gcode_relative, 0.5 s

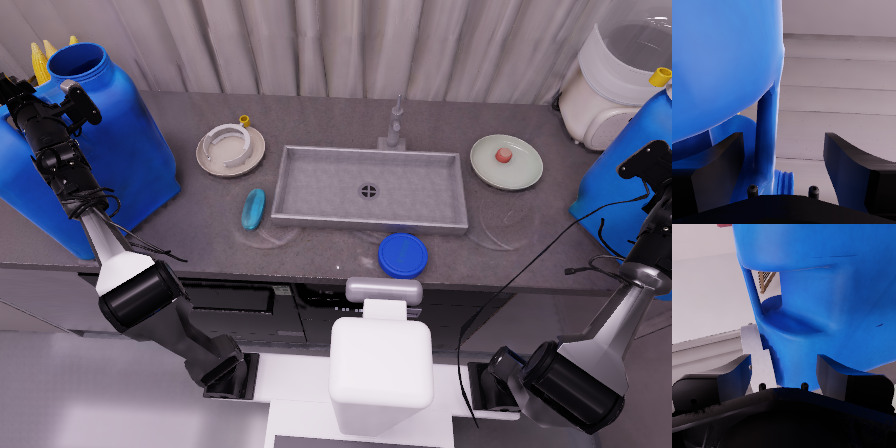R 282 -538 368, 71 -66 -24, -6 29 -95, 62. L 380 639 385, 74 67 -5, 2 6 100, 61. Camera -155 43 857, 52 3 -85, 4 -100 -1

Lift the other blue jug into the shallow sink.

T1 G91 G1 X-9.0 Y-22.8 Z4.3 A-4.2 B3.2 C-2.1 S62.1
T2 G91 G1 X-25.5 Y-22.2 Z2.9 A-0.2 B0.2 C0.2 S61.5
